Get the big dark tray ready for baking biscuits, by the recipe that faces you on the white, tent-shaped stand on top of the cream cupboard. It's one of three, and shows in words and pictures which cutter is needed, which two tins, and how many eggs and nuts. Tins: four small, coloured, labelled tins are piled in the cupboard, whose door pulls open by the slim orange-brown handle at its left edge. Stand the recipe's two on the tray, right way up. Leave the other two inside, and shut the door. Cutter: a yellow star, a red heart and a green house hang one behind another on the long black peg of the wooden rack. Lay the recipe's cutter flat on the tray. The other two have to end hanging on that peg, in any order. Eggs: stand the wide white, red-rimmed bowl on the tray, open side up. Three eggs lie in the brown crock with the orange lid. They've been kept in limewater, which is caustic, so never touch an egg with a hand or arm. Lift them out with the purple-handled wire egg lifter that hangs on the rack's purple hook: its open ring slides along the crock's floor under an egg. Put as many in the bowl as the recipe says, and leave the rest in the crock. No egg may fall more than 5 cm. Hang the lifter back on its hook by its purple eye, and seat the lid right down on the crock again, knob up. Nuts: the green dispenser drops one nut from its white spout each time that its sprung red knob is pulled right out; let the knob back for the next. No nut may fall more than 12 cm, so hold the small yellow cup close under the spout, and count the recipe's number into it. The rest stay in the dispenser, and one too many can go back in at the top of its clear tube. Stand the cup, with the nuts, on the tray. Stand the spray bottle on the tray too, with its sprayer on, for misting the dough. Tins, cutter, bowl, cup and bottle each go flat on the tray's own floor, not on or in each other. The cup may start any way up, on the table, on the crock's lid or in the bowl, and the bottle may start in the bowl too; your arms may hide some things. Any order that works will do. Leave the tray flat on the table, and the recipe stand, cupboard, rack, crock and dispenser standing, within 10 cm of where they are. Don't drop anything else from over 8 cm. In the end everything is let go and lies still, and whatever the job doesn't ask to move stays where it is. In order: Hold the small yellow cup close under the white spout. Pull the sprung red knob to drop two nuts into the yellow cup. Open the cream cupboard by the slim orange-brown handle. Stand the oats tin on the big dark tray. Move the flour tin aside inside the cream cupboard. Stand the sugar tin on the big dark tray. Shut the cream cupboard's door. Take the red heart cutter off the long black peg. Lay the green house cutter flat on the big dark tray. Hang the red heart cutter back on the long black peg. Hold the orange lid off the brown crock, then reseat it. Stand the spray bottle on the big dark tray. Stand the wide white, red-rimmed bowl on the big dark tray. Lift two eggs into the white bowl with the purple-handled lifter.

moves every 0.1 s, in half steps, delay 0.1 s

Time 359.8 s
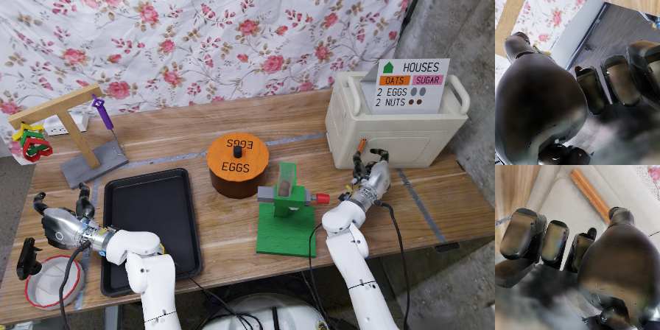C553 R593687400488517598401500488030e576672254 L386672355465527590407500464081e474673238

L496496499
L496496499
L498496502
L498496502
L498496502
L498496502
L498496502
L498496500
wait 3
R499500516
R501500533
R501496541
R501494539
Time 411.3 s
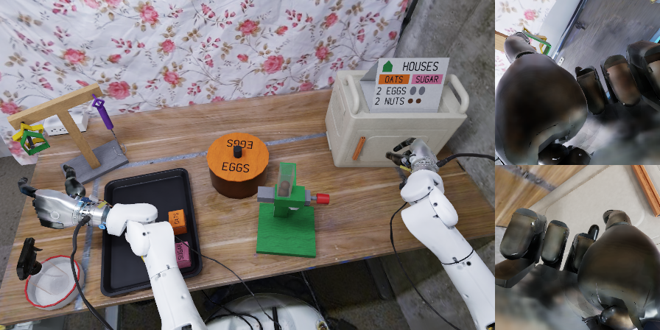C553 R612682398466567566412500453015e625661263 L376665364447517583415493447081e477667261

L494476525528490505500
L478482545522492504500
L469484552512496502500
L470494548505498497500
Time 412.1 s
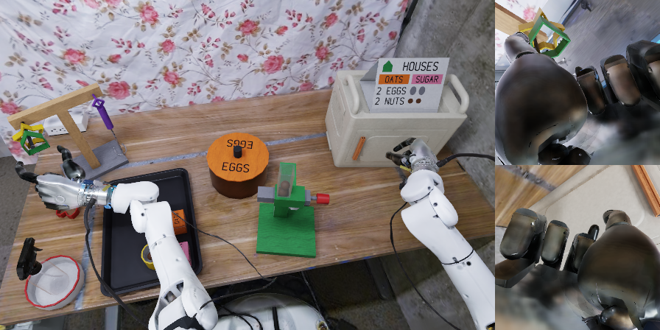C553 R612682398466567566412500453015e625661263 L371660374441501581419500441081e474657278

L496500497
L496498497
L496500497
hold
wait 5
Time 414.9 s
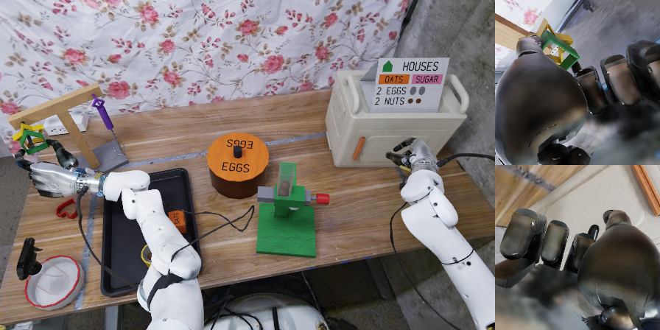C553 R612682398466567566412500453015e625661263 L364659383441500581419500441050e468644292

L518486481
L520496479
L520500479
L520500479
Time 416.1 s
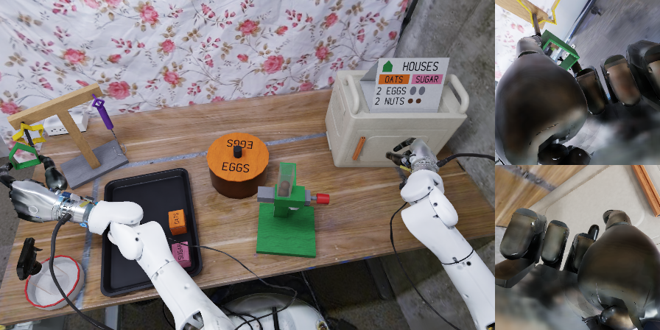C553 R612682398466567566412500453015e625661263 L369650360453508588412489454050e484664263

L457486440453532526490
L469494444453532524490
L490508454454532523490
L507518461452532520490
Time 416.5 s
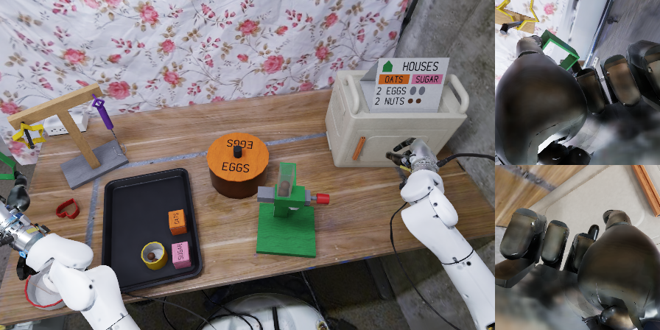C553 R612682398466567566412500453015e625661263 L361648350471530591408466482050e466672239

L529532474450532518490
L542542481451532516490
L559556488451534514490
L568564491451534514490
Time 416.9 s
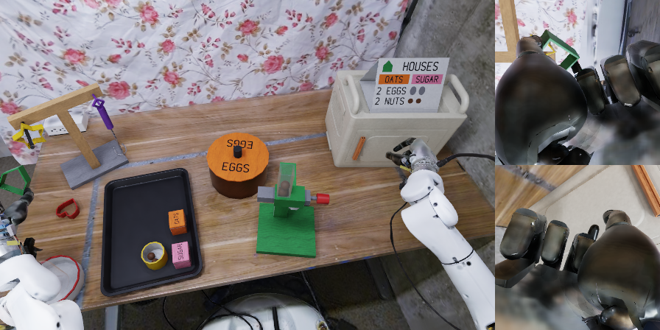C553 R612682398466567566412500453015e625661263 L368655347488557581411457517050e454671222

L578576497451534512490
L584582504451534512490
L588590507451534512490e441466468
L588592507452534510490e438464481
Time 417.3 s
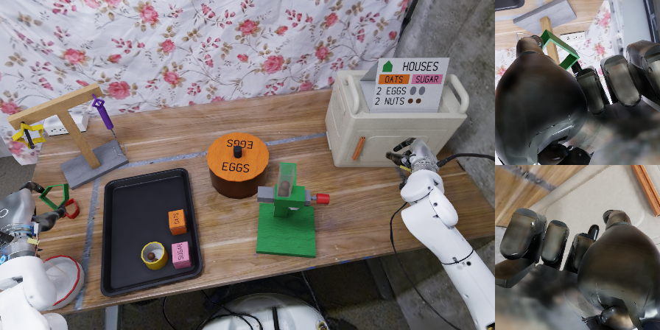C553 R612682398466567566412500453015e625661263 L384671347499581558422463550050e445666212

L584598506451534512490
L580600508451534512490
L570602506452534510490
L560596506453536512490
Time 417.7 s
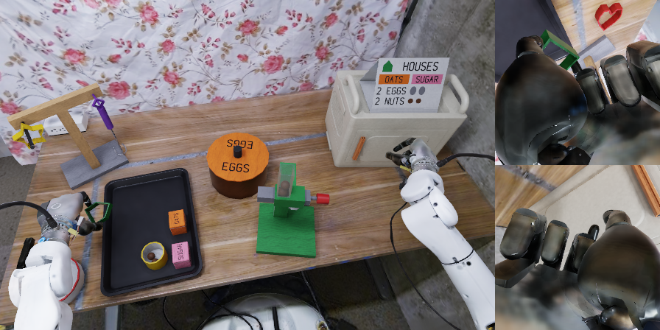C553 R612682398466567566412500453015e625661263 L401692347504596526439482577050e434660213

L542588505461530512490
L528582505470522509490
L511566504485512506490
L501552504495504503490
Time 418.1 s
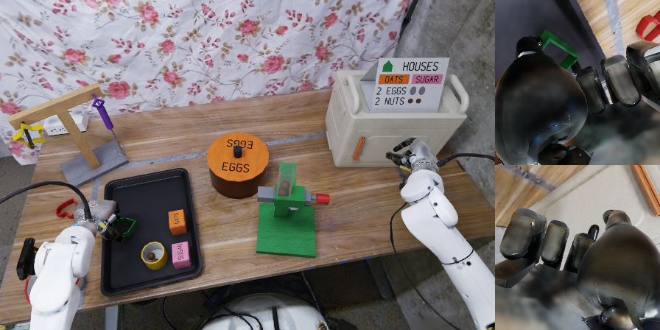C553 R612682398466567566412500453015e625661263 L409710348501600501455499589050e427657221

L498536502
L502526498
L502512500500500500531
L502506500500500500531
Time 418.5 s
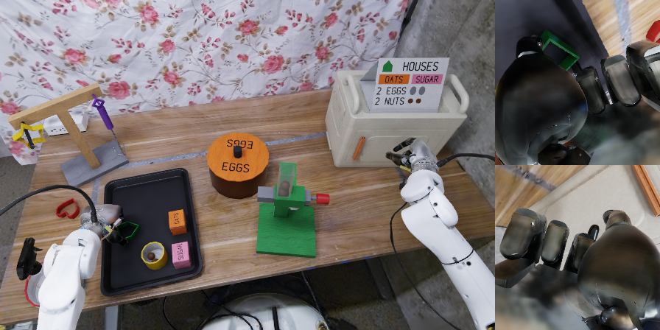C553 R612682398466567566412500453015e625661263 L409716348500600500456499590051e427657222

L502504498498500500523e492494501
Le492494499
hold
hold
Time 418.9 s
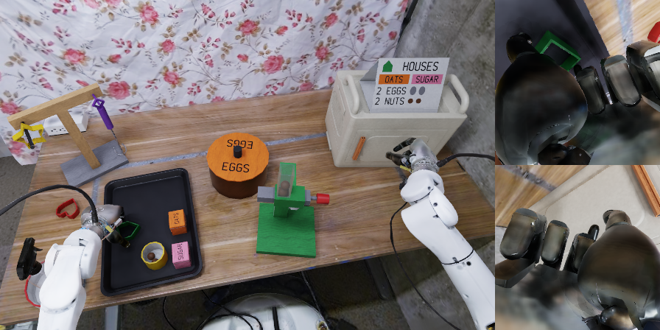C553 R612682398466567566412500453015e625661263 L409716348500600500456500590075e426656222

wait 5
L500480500
L500460500
L498442502
L496436501
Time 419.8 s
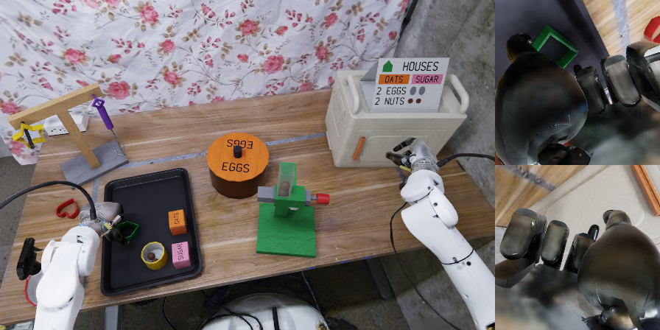C553 R612682398466567566412500453015e625661263 L410711348500600499456501590075e426656222

L498446500
L498456502
L498478500
L498490502
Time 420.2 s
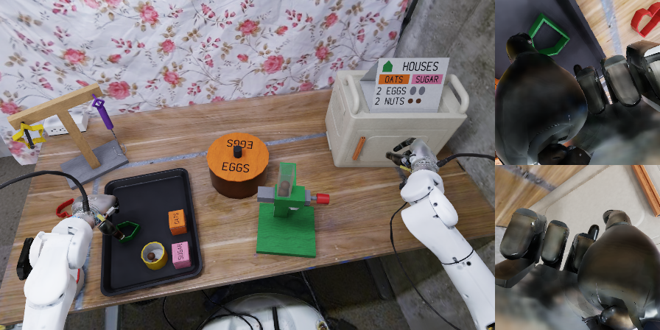C553 R612682398466567566412500453015e625661263 L410702348500600499456500590075e424654222

hold
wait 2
L478502508500486500500
L457504517500472500500
L441508526502460498500
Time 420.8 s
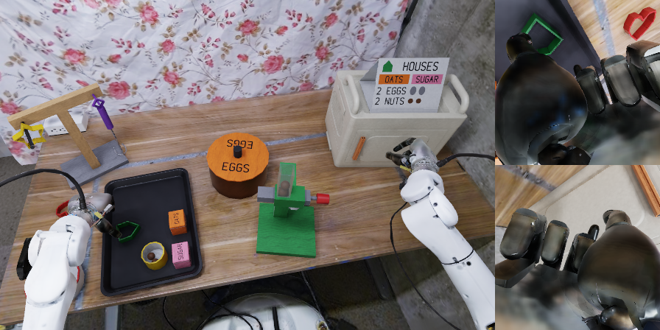C553 R612682398466567566412500453015e625661263 L406702349499600499450500586075e424655224

L431508535502452498500
L429508539501450496506
L430504543503450496506
L427502544502448498505
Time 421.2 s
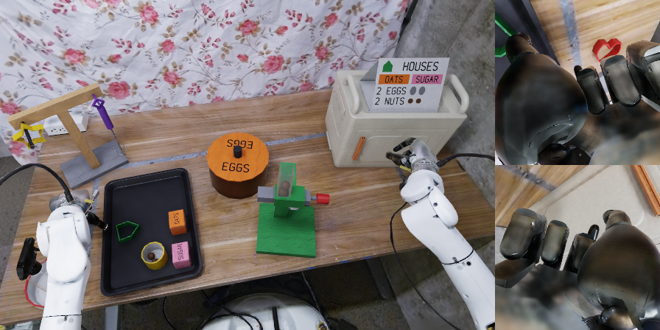C553 R612682398466567566412500453015e625661263 L390704353499600499423500564079e429658236

L429504545502448498500
L435502548505452497500
L437500546505454497500
L444500541502460498500
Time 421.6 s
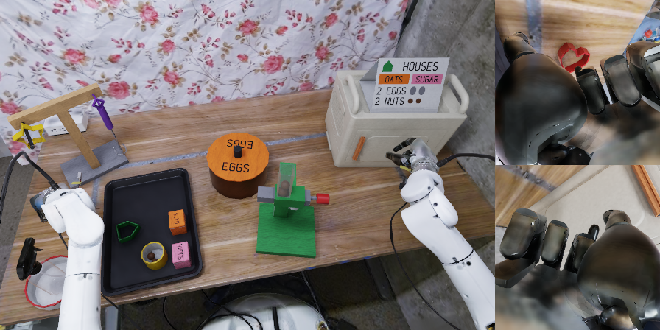C553 R612682398466567566412500453015e625661263 L374706359499600499405500532082e434657255

L453498539502464498500
L462498532502470498500
L469496529502476498500
L486496520500488498500
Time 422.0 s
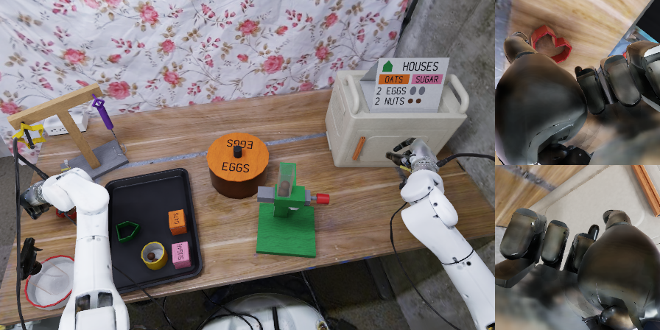C553 R612682398466567566412500453015e625661263 L363707364499600500400499508082e437651272

L500494512
L503498507
L502502500
hold
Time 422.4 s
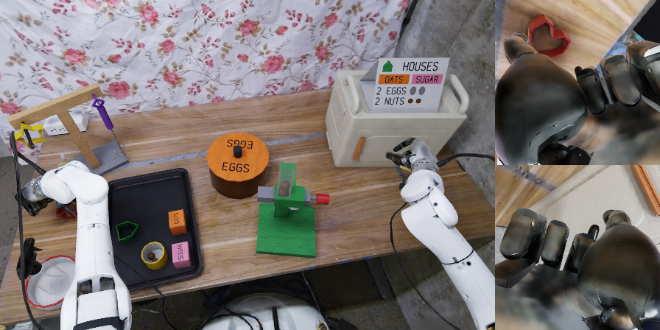C553 R612682398466567566412500453015e625661263 L362706366500600500400500505082e438647277

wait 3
L500528500500506500500
L500552500500510500500
L501566492498506500500
L504560490
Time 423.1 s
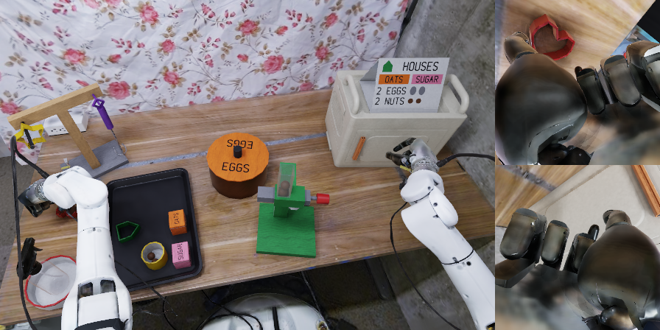C553 R612682398466567566412500453015e625661263 L362711367499600501400499509082e439648277

L505536495498500498460
L504514499498500498460
L500500502500500500460
L502500502500500500460
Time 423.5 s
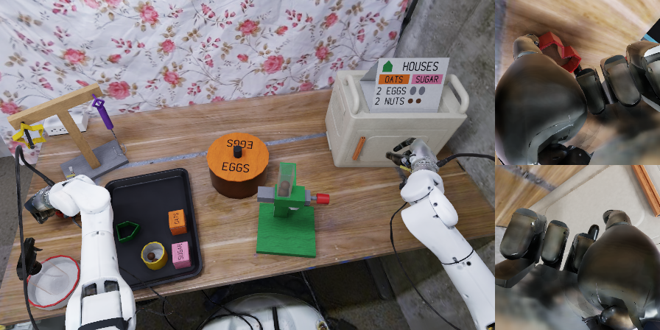C553 R612682398466567566412500453015e625661263 L362717366500600500400500509060e440649277

L502500502500500500460
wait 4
L500474500
L500450500
L497438508515496505490
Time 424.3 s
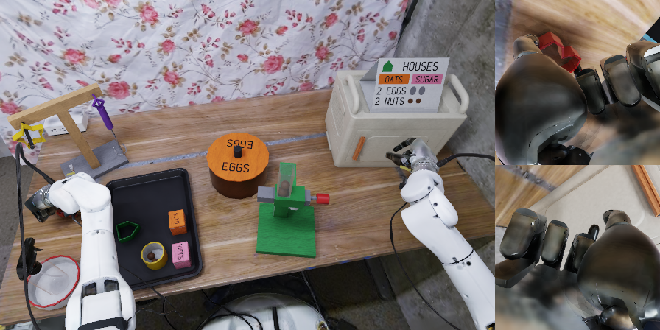C553 R612682398466567566412500453015e625661263 L363714367501600499400501509060e440649277

L496442510529492507490
L497456508539488509490
L497466506547486510490
L492472497547486510490
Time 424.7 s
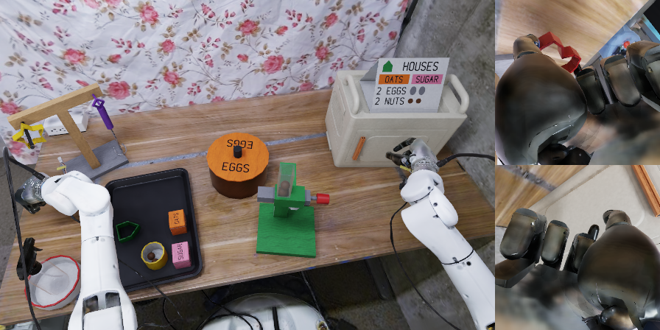C553 R612682398466567566412500453015e625661263 L361701370493597523400492502060e441654271

L486476489545488510490
L483472483545488510490
L483468479545488510490
L492462476547486510490
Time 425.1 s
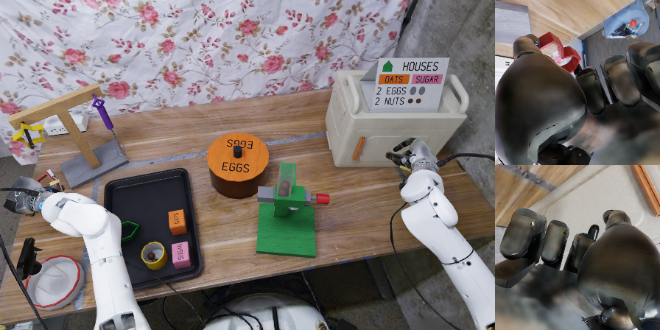C553 R612682398466567566412500453015e625661263 L357691370481582553402485489060e450662263

L500458476547484510490
L516454476547484510490
L528450478547484508490e562518482
L541450483547484508490
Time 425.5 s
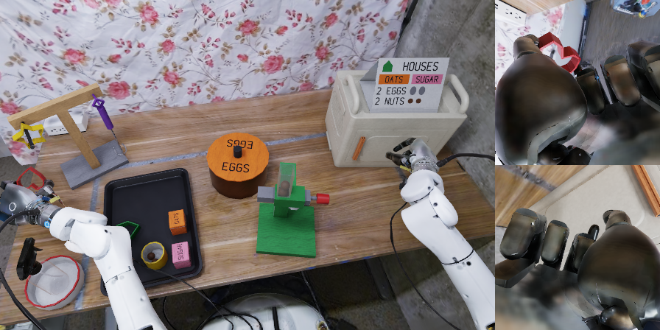C553 R612682398466567566412500453015e625661263 L357679366467557575406482472060e461667259

L547448486545482508490
L554450491542482505490
L560448496542482505490
L565440501544482505490e540492515
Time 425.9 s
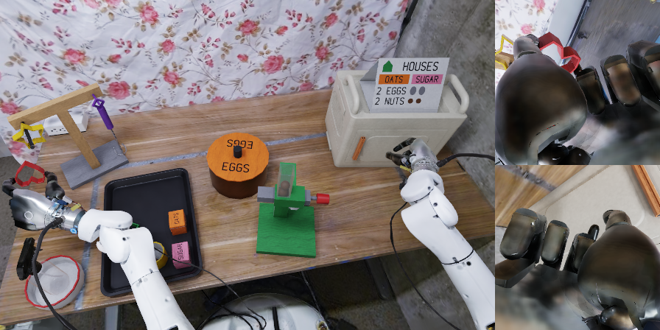C553 R612682398466567566412500453015e625661263 L365667363453528584412487455060e473667260

L568442504542482503490e533488520
L550450519532488505490
L529462533526490504490
L492482549514494502490
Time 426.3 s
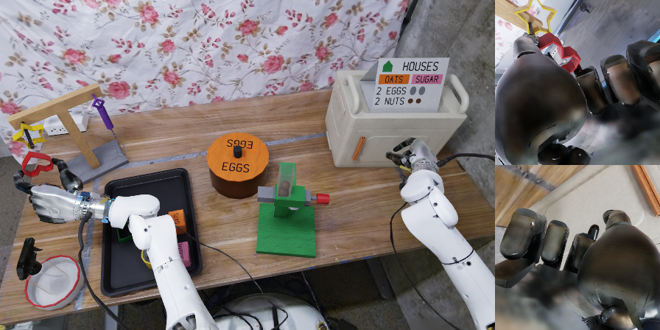C553 R612682398466567566412500453015e625661263 L376656364442503581418498442060e478664266

L465494565
L451498559
L454496553
L462500546
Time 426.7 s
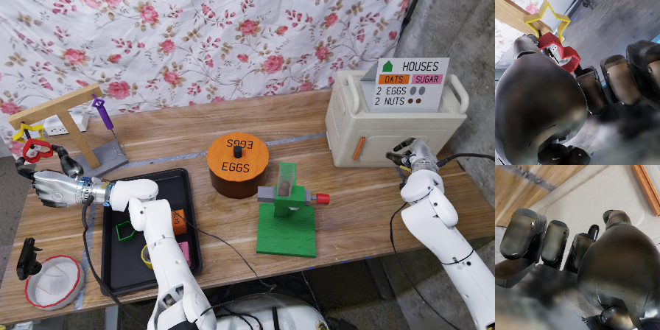C553 R612682398466567566412500453015e625661263 L371656375441500581419499441060e473657277

L466502543
L476506532
L484510522503500494490
L492512513503500494490e490474523
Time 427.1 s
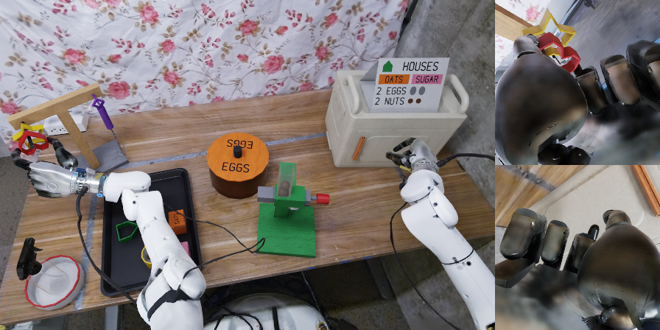C553 R612682398466567566412500453015e625661263 L365657382441500581419498441060e468649288

L495510507
L495510503502500498529
L498504502502500498529
L500502500502500498522
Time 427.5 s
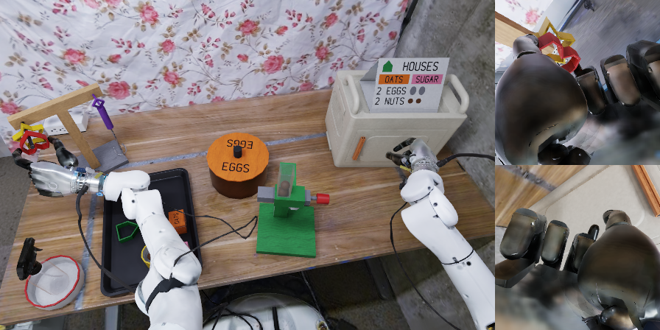C553 R612682398466567566412500453015e625661263 L364659383441500581419499441070e467645291

hold
hold
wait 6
R474500496501486494500 L508500489
R446500493500474488500 L516500478
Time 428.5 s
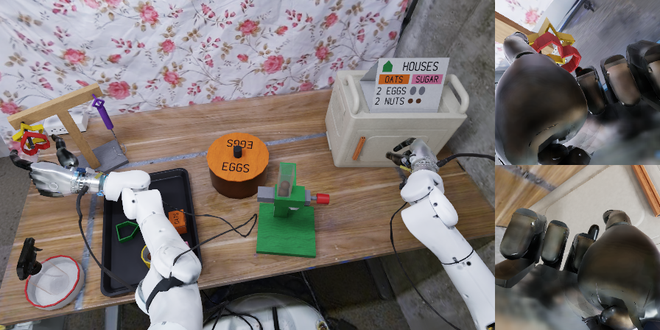C553 R611682398465567565412501452015e626660263 L364659383442499581419500442083e468645291

R416504492499460482500 L523506470
R400502493500452478500 L526510468
R391502496498450473506 L539510452
R389500499498450473506 L550510435
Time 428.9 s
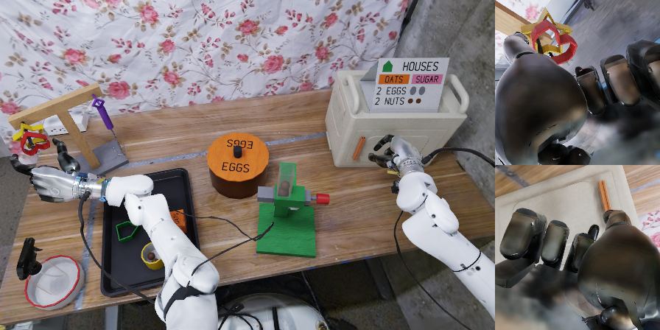C553 R594682397458573554430512429016e634653264 L368658377442499581419500442083e477649287

R383494508498450475508 L547514439
R384492515498450475507 L541514450
R383490521498450473510 L521512469
R385488523498450473507 L510510488
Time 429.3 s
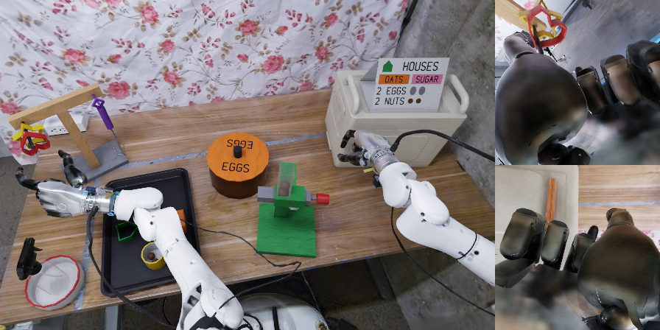C553 R571681398455581536463520409025e639644274 L376658367441499581419501441083e486657276

R382486527498450475510 L503506496e485514483
R383484529498450475508 Le481516482
R385484529500450476510
R385484531500452476508 L497502495
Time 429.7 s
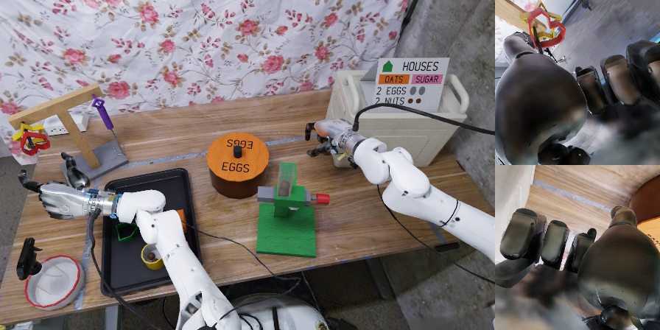C553 R547680402460590519501521402037e634637291 L377659367442499581419501442083e485659273

R390488528500452476510 L498502498
R390486526500452478508
R401490522500454476505 Le486510489
R404492516500454476500 Le482510489
